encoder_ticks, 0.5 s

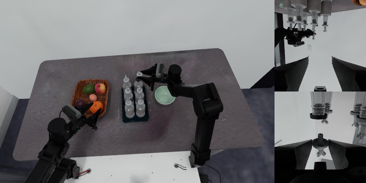R joints 10 114 62 53 -63 -3, 439 -69 207, 27 96 2, -96 27 -2, 32. L joints -17 33 22 2 22 1, 243 161 245, 74 -65 -15, 65 75 -5, 49. Camera -93 -15 920, 51 -3 -86, -9 -100 -1
2162,3347,2755,2648,1331,2011,32,1858,2419,2302,2067,2300,2059,49

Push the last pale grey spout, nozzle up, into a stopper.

2166,3404,2789,2718,1304,2063,0,1858,2419,2302,2067,2300,2059,50
